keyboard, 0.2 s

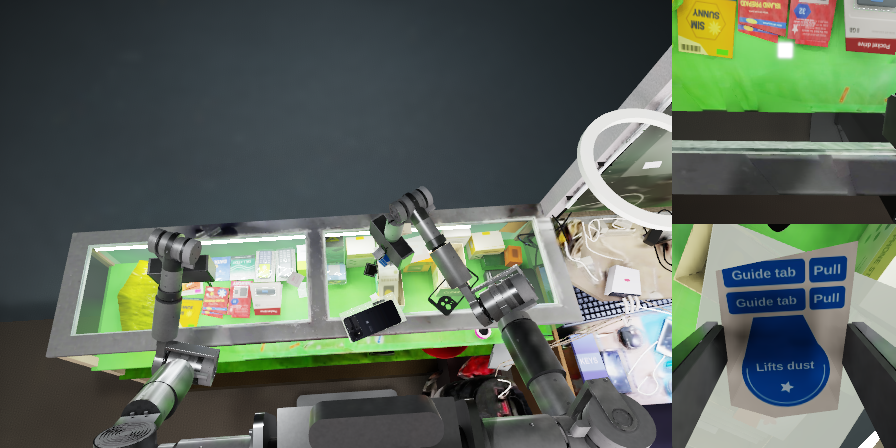R 151 1294 522, 1 100 -1, -56 1 83, 43. L -409 1196 401, -2 100 0, 100 2 7, 80. Camera 1314, -1 90 44, 100 1 0

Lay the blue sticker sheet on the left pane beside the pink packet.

R> d3 r11 x5
